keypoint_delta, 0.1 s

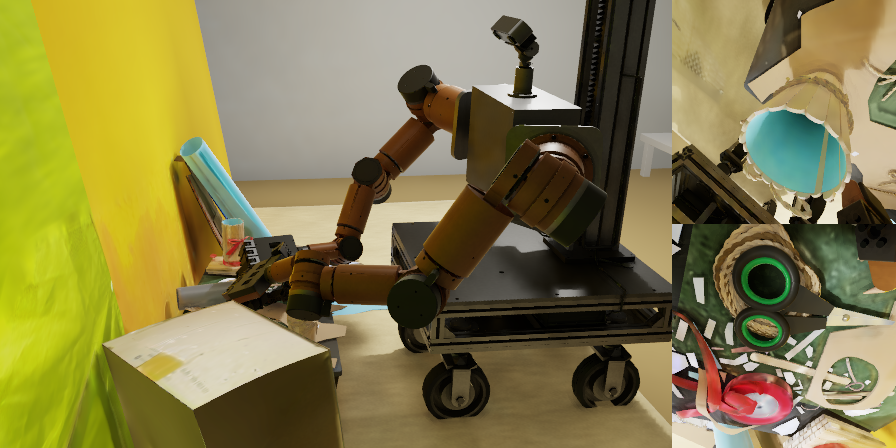R -232 898 1852, -27 94 21, 94 31 -17, 30, tips -93 -80 142, -89 -106 147, -66 -124 146, -38 -90 42, -19 -109 35. L -135 830 1674, 61 76 23, -78 62 5, 151, tips -94 47 166, -181 205 114, -158 229 109, -37 90 43, -19 109 34. Camera 911, 0 34 94, 100 0 0

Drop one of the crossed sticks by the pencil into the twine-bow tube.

R500501500502501495494498500t500500500i500501500m501501500r500500500l500500500 L500500500504497500496503500t500501500i500500499m500500499r500500500l500500500
